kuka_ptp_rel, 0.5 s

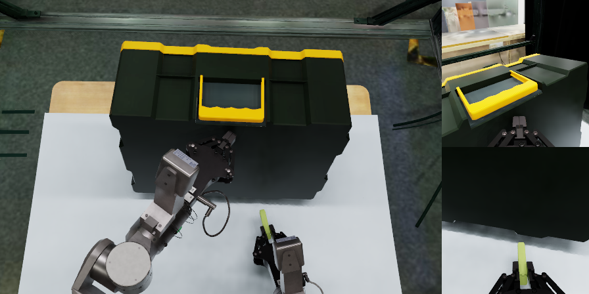R joints -36 15 -22 -104 2 3 -16, 320 -122 48, 86 17 -47, 19 -98 -1, 11. L joints 12 9 30 -120 0 21 -5, 428 -34 295, 80 -59 -11, -60 -80 0, 0. Camera 145 4 978, 36 -3 -93, -1 -100 3

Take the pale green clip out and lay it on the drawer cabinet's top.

R: PTP_REL {A1 -6.35, A2 13.30, A3 8.55, A4 -12.10, A5 7.30, A6 3.07, A7 10.78}
R: GRIP(3.7)
L: PTP_REL {A1 3.71, A2 1.45, A3 0.83, A4 -1.56, A5 0.90, A6 -2.30, A7 1.00}
L: GRIP(0.2)
